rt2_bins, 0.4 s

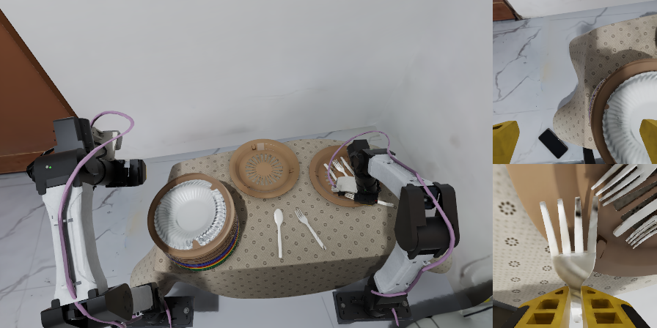R 314 -360 63, 0 -36 -93, 94 -32 12, 8. L 278 362 317, 50 2 -87, 2 -100 -1, 94. Camera -118 43 943, 55 0 -83, -3 -100 -1

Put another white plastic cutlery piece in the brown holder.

0 160 155 128 122 116 75 255 128 128 128 128 128 128 0
